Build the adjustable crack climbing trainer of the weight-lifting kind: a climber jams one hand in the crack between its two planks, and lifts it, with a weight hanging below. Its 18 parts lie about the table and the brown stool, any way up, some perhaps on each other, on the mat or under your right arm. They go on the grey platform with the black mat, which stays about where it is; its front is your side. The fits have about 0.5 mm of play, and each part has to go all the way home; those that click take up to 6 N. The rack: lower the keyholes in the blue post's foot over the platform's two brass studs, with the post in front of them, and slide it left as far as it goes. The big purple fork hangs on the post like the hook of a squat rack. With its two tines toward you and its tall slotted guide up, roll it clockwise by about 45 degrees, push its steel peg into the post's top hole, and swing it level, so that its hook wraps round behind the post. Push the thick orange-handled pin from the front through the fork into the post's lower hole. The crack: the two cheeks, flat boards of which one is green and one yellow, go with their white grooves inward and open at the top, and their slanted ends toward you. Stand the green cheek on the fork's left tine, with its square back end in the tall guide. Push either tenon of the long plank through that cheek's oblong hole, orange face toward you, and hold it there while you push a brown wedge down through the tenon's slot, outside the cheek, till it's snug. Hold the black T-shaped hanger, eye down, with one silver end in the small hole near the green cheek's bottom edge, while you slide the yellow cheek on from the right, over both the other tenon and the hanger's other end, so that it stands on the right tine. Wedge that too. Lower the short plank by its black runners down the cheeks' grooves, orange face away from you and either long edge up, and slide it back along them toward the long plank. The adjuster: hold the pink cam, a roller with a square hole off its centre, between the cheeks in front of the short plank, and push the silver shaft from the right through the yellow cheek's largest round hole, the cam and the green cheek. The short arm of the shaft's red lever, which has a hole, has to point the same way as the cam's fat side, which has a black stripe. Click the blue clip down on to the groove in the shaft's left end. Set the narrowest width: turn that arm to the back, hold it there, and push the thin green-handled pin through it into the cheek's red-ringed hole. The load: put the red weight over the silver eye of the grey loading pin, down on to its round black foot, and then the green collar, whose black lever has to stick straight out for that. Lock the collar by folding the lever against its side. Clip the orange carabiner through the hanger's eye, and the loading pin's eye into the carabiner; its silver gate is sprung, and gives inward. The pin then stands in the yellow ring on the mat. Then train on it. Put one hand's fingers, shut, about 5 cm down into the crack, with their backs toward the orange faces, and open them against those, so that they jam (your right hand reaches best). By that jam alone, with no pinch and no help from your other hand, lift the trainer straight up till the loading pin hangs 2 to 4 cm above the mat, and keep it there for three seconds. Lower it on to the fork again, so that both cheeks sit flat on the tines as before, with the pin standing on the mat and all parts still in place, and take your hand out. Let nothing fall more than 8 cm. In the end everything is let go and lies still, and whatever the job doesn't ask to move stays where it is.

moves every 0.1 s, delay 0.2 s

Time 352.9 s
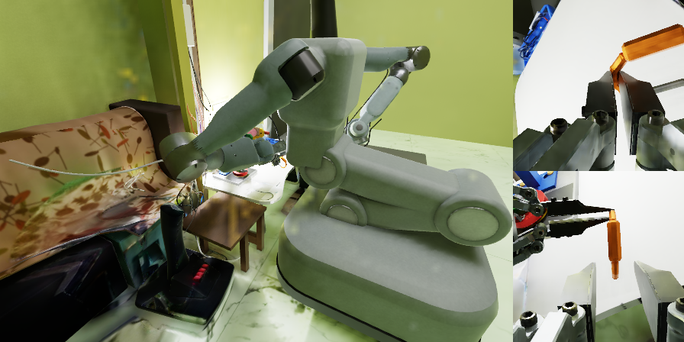C527 R543614516420553529551533580026e659510523 L527619526530546584536576446006e455560391

Re502498492
hold
hold
hold
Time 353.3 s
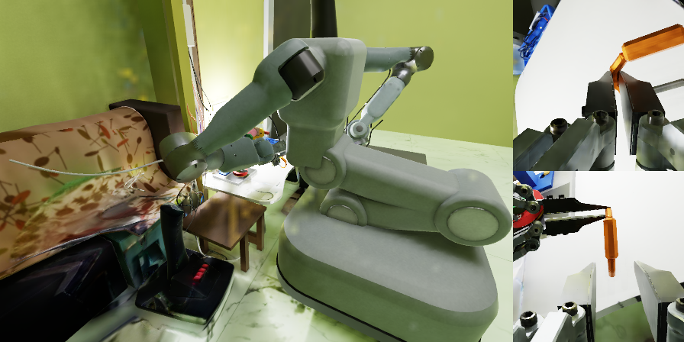C527 R543615516421553530552532579026e660510520 L527619526530546584536576446006e455560391

R493505503499499499500
R486509505498498498500
R481507507498498499500e503513484
R485504505e506510473
R489503507
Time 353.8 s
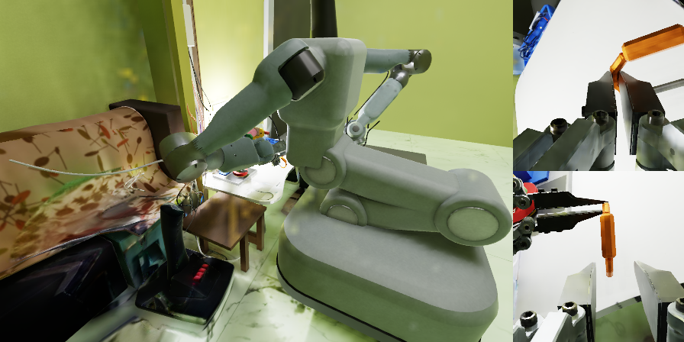C527 R540618517421555528551533580026e660513520 L527619526530546584536576446006e455560391

R491504504
R493504503e503509477
R494504502e503507470
R495503505
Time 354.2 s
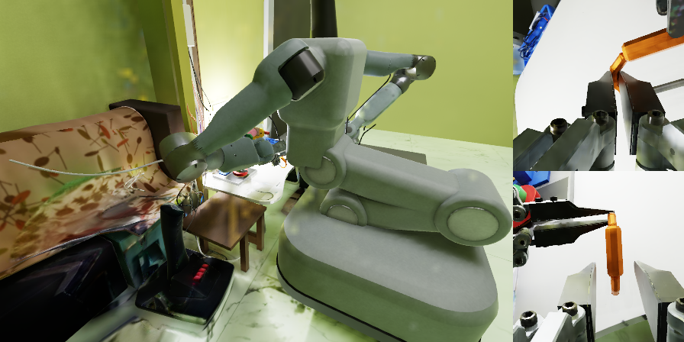C527 R536620518421555527551533580026e661517513 L527619526530546584536576446006e455560391

R496501503
R496502502e501504481
R496503502e501506475
R497502504
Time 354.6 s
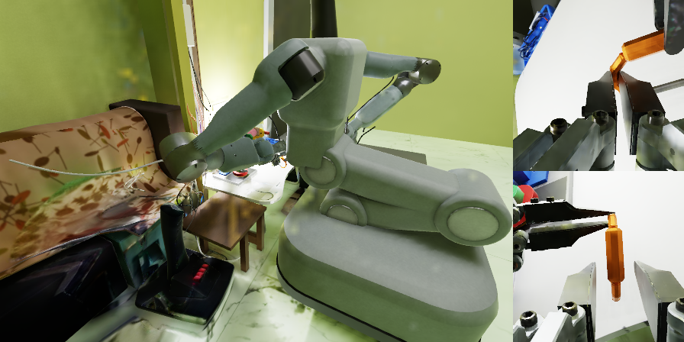C527 R534621519421555527551533579026e662520506 L527619526530546584536576446006e455560391

R498501502500500500475
R498500501500499500475e500501494
R499499501500500500485e500501494
R499499501500500500491
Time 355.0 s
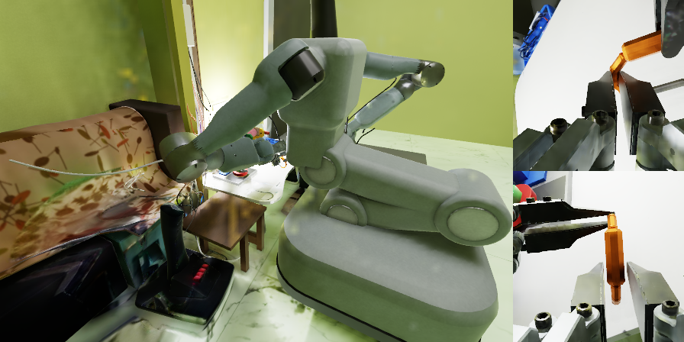C527 R533622519421556527551533579013e662521500 L527619526530546584536576446006e455560391

R500499501500500500491
R500499501500500500491
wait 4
L500500500500500500514
L500500500500500500514
L500500500500500500512
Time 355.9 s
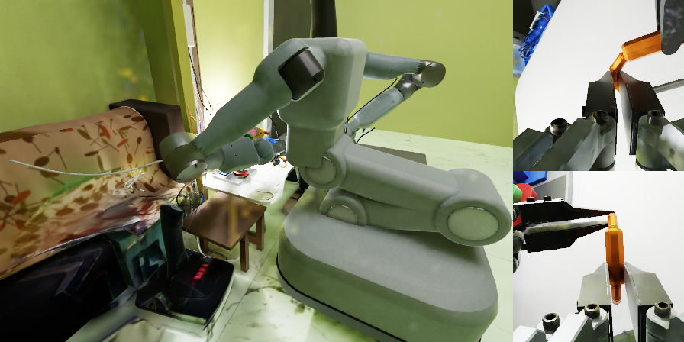C527 R533622520421556526550533580011e662521500 L527619526530546584536576446006e455560391

hold
hold
hold
hold
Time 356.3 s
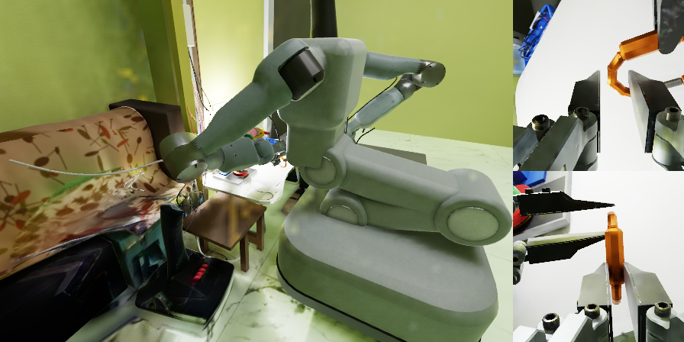C527 R533622520421556527551533580011e662521500 L527619526530546584536576446018e455560390

L498498495
L497495491
L497496492
L498495494
L497496494
L497496494
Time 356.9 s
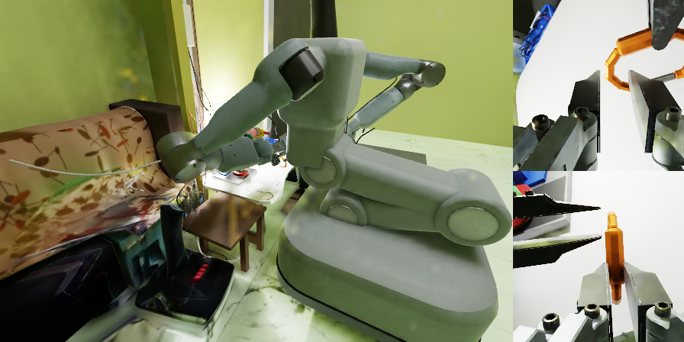C527 R533622520421556527551533580011e662521500 L526618523530546584536576446018e455558388

L497496494
L497496494
L497496494
L498498496
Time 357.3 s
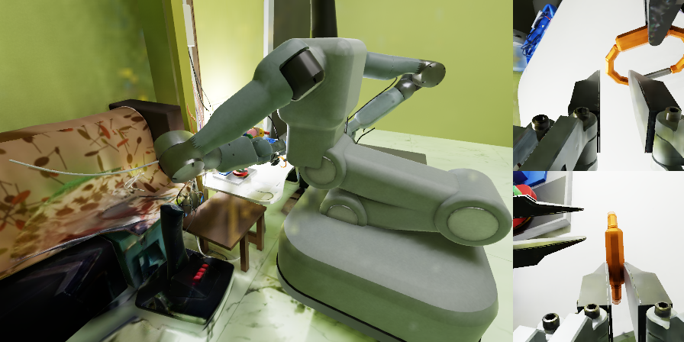C527 R533622520421556527551533580011e662521500 L525617521530546584536576446018e455557385

L499499498
hold
hold
hold
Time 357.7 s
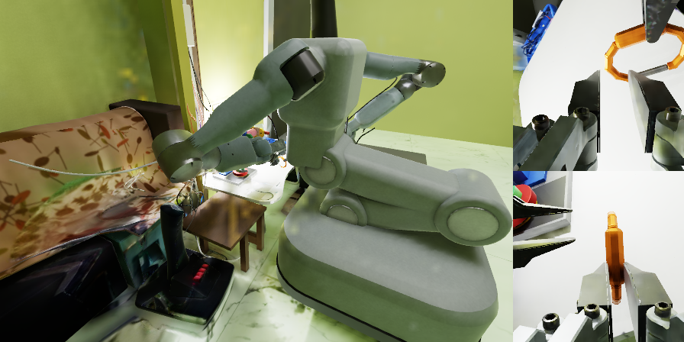C527 R533622520421556527551533580011e662521499 L525616520530546584536576446018e454555383

L491496488503499504500
L483492476505498506500
Re500501483 L483492472505497505500
Re499502479 L484490474505497506540
R501501502 L484490471505497506540
L484491472505497505540e513485463
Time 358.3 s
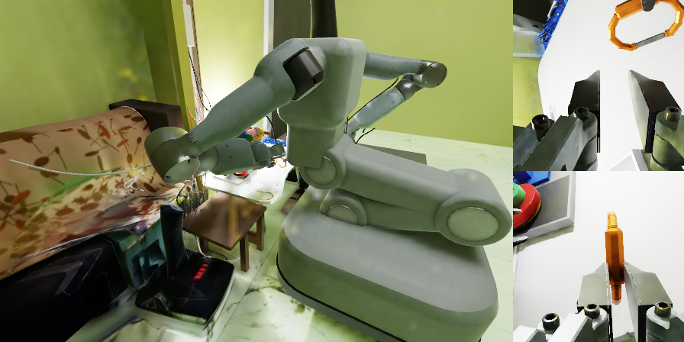C527 R533621519421556526550534580011e662521497 L518613511523542588531582452023e456550373

R497500501503496497490 L485492472505497505540e516485463
R493499501506491495490e500503500 L483491472506497506540
R491495502506490495490e500503501 L484492473505497505531
R491495503506491495490 L484493473504497505516
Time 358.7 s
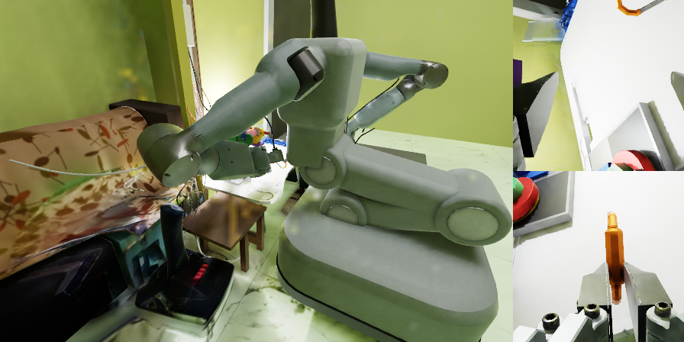C527 R532622519422557524547530583011e662522496 L511609500516536592525588460078e460543358

R490495502506489495490 L483491471505497506505
R490496503505489495490 L483492472505497506500
R490496503505489496490 L483494472505497505500
R490495502505488496490e498505520 L482493471505497506500
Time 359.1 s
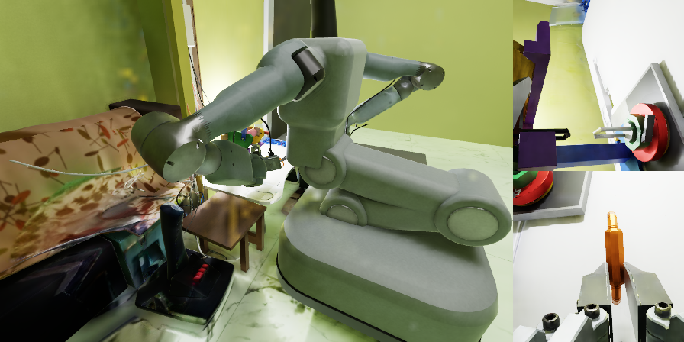C527 R529621519423562517536520591011e662523500 L504605489509530595518593469101e466534347

R491496501505488496490e497505519 L482496472504497506500
R488494502506486496490 L490498484502498503500
R486495502506483496490 L497502495e506499495
R484493503505481497490
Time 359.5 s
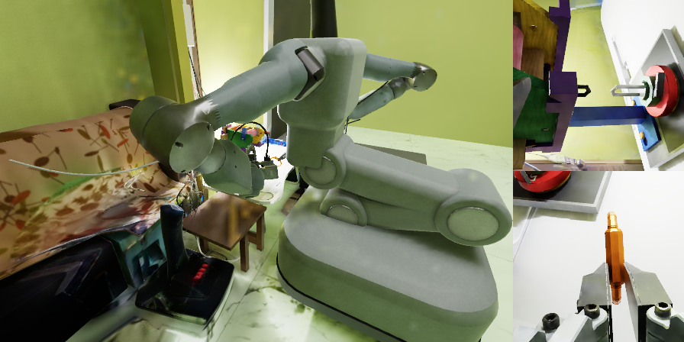C527 R526620519425566508521512597011e660525510 L497602479504524597512596476101e471526340

R485494503504480497490
R485494504504480498490
R485495504503481499490
R485496504502481499490
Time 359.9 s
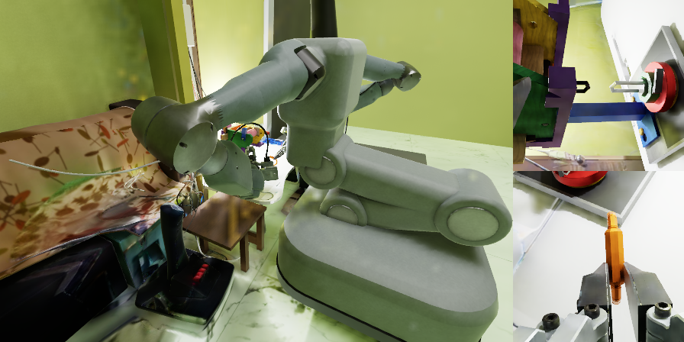C527 R520618518429570490493507600011e656527528 L497602478503524597512596476101e472526339

R485496505502480500490
R485496506500481502490
R484497506499482503490
R484498507498482504490e464488546
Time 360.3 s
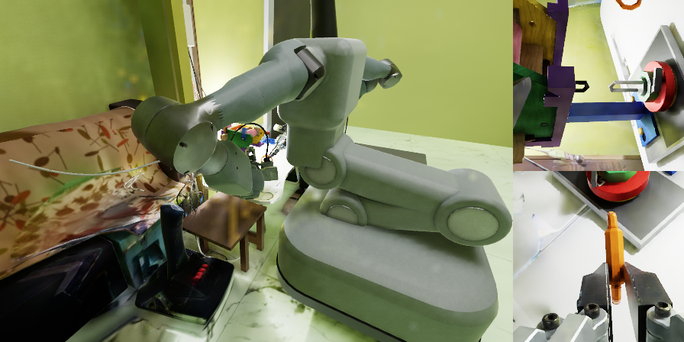C527 R514615517435570471465506593011e646526547 L497602478503524597512596476101e472526338

R485497505496482504490e458483547
R486499507496483505490
R484499507495483507490
R484499507493485508490
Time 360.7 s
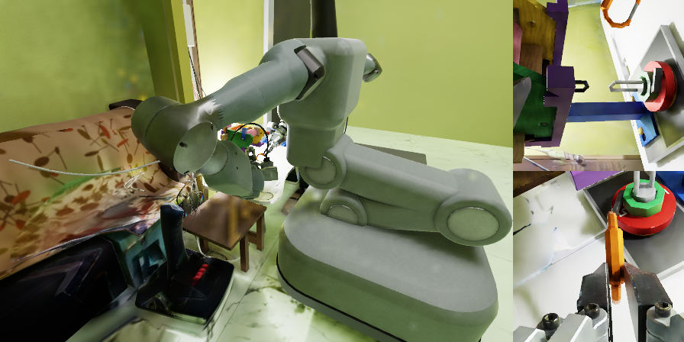C527 R508613517441563450440507580011e632524563 L497602478503524597512596476101e472526338

R480497507491487509490e493573479
R479496506490489510490e488578474
R476494507488491512490
R477495507488493512490
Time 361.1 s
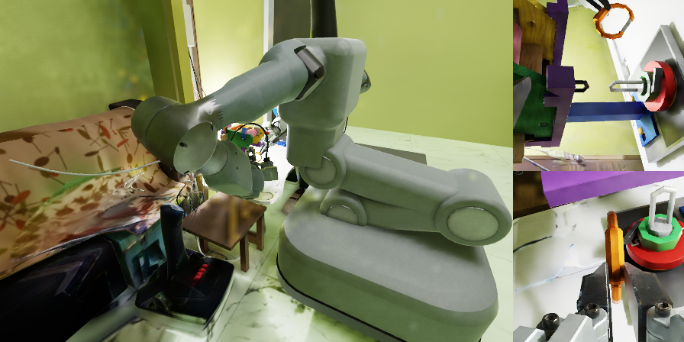C527 R503611517449549430422508562011e624540563 L497602478503524597512596476101e472526338

R478497506487495512490e469557475
R481497505487497511490e471554469
R481497506488500510490
R485497506491501508490
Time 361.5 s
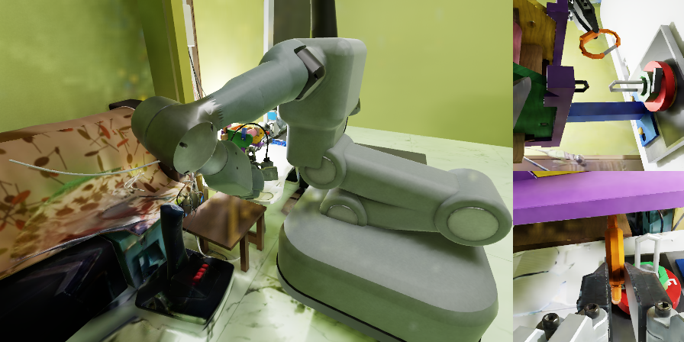C527 R495608517452526416414504551011e614563555 L497602478503524597512596476101e472526338

R491500503495501504490e486521483
R494500501495501503490e489520481
R492497503494502504490
R492499503495502504490
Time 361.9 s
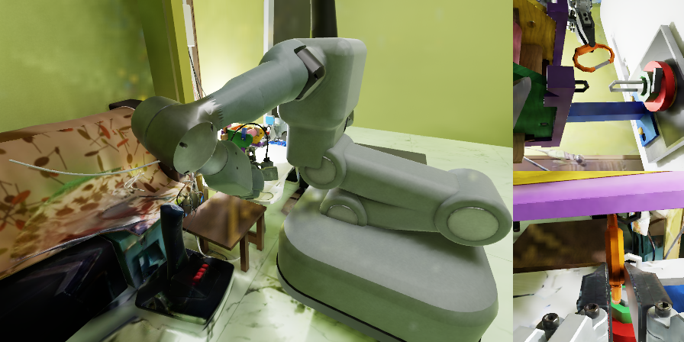C527 R490607518450512414413501550011e607574547 L497602478503524597512596476101e472526338

R492498502495502504490
R493498501495502504490
R493498501495502504490
R495499501496501502490
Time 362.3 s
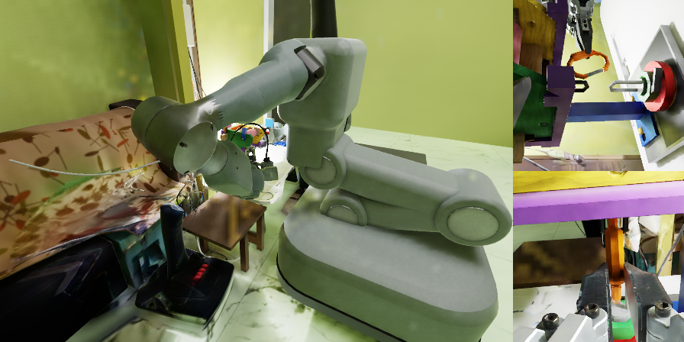C527 R488606518448502415415499552011e603578543 L497602478503524597512596476101e472526338

R498501500
hold
hold
hold
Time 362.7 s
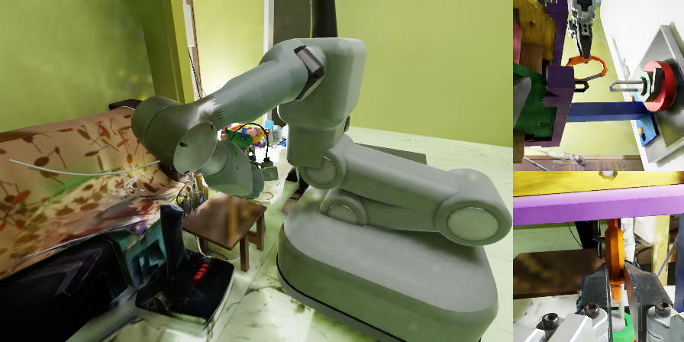C527 R486606518447498415415499553011e601579543 L497602478503524597512596476101e472526338

hold
R501500500501499499490
R502500498501497498490
R501498496
R498497495
R497496495
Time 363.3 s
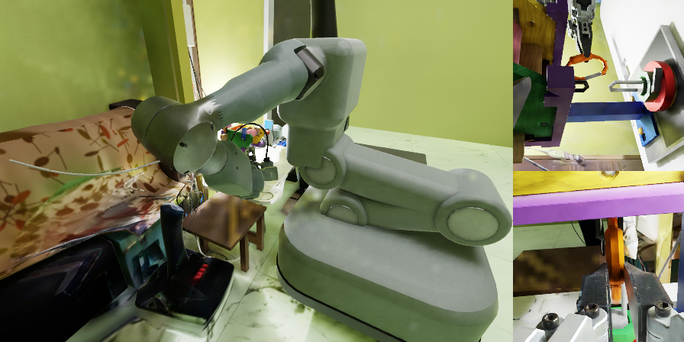C527 R487606518449499414414500551011e601578544 L497602478503524597512596476101e472526338

R498496495
R498495495e499507491
R499495495499500500490e499507490
R497492496
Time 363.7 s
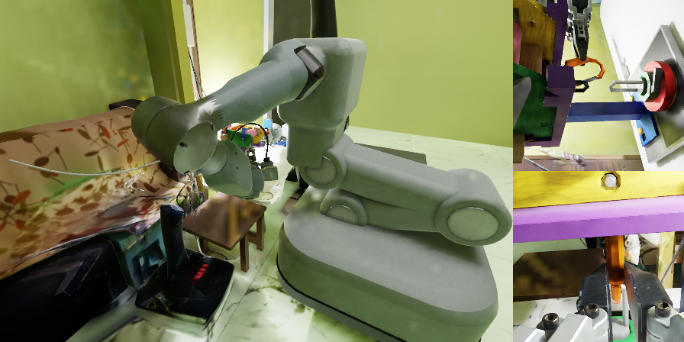C527 R486605516450500414414501550011e601578545 L497602478503524597512596476101e472526338

R498493497498500501490
R497495497
R497497496
R497498496
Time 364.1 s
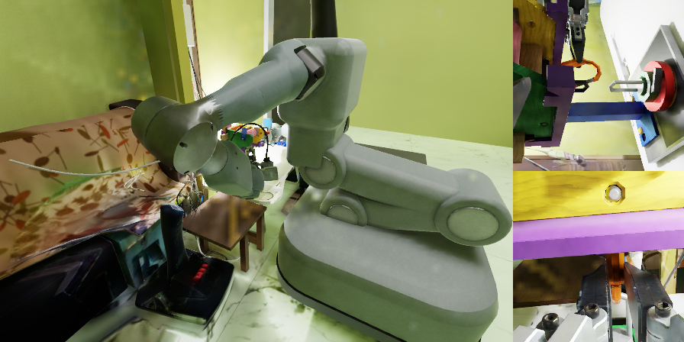C527 R486603515450498414414501550011e601580543 L497602478503524597512596476101e472526338

R497500495
R497500495e497506492
R497500494e496507491
R497499495499500501490
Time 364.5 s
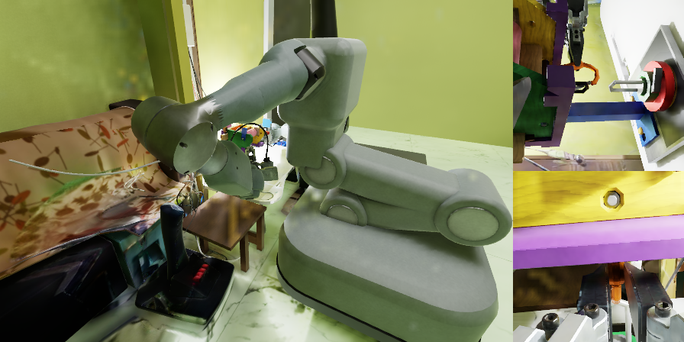C527 R485603514450498414414501550011e600581542 L497602478503524597512596476101e472526338

R498500495498500501490
R497501495
R497501495
R497501495
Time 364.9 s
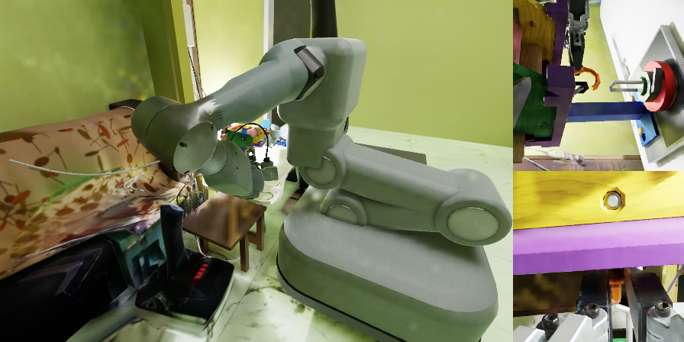C527 R484602512450496414414501550011e599582540 L497602478503524597512596476101e472526338

R497501495499500501490
R497500494
R497500495
R497500496
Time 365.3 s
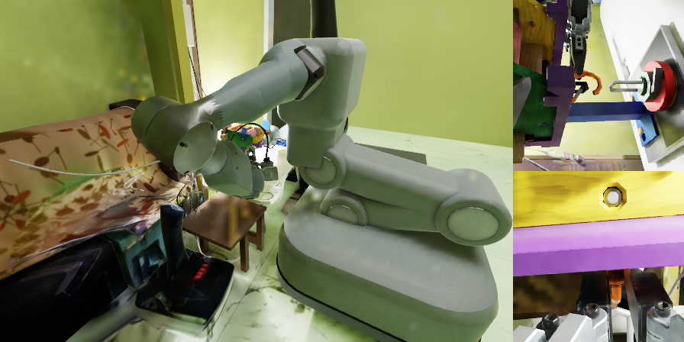C527 R483603511450495414414500550011e599583539 L497602478503524597512596476101e472526338

R497500495e497505492
R500501498501500499490e500503494
R502500503503501498490
R503501506505501497490
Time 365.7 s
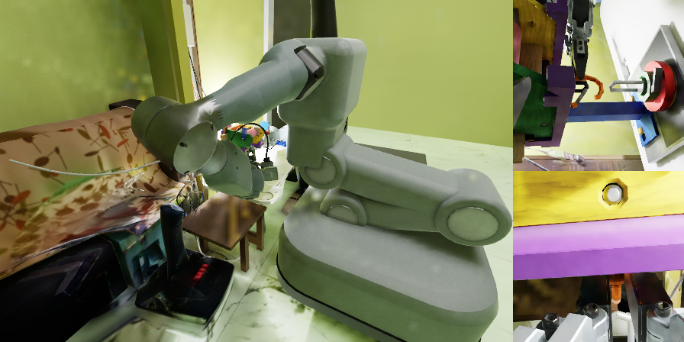C527 R482603509450495414413501550011e598583538 L497602478503524597512596476101e472526338

R504500507506500497490
R504502505508500495490
R503503505511500493490
R503503503510500495490
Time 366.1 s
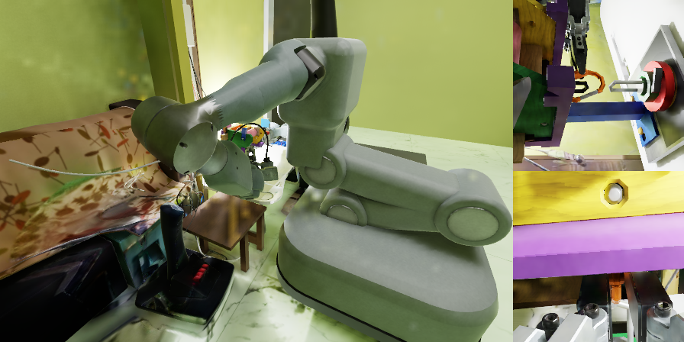C527 R483604512449504414414501551011e601581540 L497602478503524597512596476101e472526338

R502502503508500496490
R502503501505500497490
R501502501504499498490e501500499
R501503500504500498490e500501498
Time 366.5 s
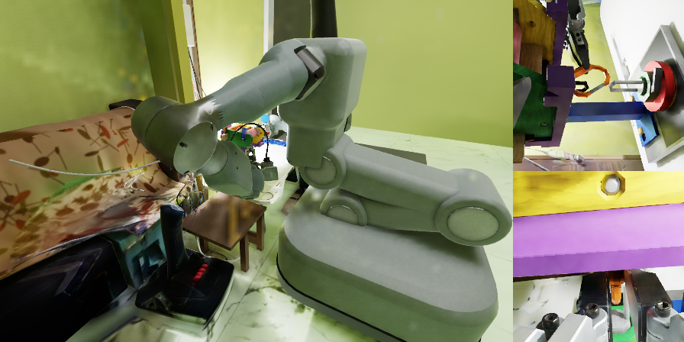C527 R484606514450519415414501551011e604578544 L497602478503524597512596476101e472526338

R500501501504501498490
R501502501504500498490
R501501501
hold
